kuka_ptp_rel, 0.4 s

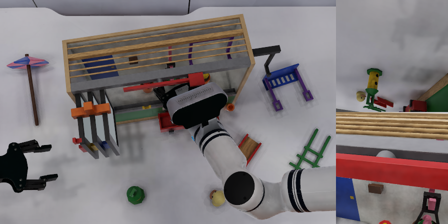R joints 57 105 5 77 -22 -54 -62, 461 -8 115, 79 35 -50, 40 -92 1, 53. L joints -40 -73 35 -42 129 83 153, 281 240 142, 21 -84 -50, 95 30 -10, 54. Camera 156 4 868, 30 0 -96, -1 -100 0

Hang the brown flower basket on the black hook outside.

R: PTP_REL {A1 -0.14, A2 0.21, A3 0.14, A4 -0.07, A5 -0.16, A6 -0.17, A7 0.26}
R: GRIP(25.6)
L: GRIP(54.0)
